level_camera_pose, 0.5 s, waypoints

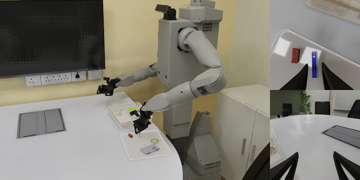R -255 742 1948, -42 9 -90, -91 1 42, 74. L 19 852 1551, -28 91 31, 74 0 67, 29. Camera 888, 0 34 94, 100 0 0
R436685737458509410409501542074 L505713638472591531574500567029

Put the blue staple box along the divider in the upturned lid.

R436685736458509410409501542074 L504704643472591531574501567029
